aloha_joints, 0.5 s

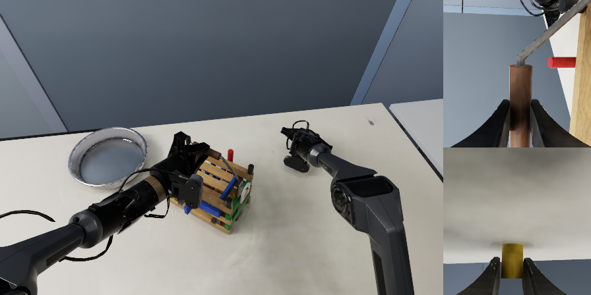R joints 10 144 -107 -70 30 -86, 625 -351 22, 62 -45 -64, 59 80 1, 17. L joints -20 105 -55 37 -36 61, 428 7 232, 66 -72 -20, -17 12 -98, 18. Camera 0 7 746, 65 -7 -76, -10 -99 0
[-0.342, 1.835, -0.963, 0.645, -0.633, 1.057, 0.18, 0.171, 2.515, -1.869, -1.222, 0.526, -1.497, 0.17]

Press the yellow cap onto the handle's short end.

[-0.342, 1.835, -0.963, 0.645, -0.634, 1.057, 0.04, 0.168, 2.347, -1.742, -1.048, 0.515, -1.504, 0.01]
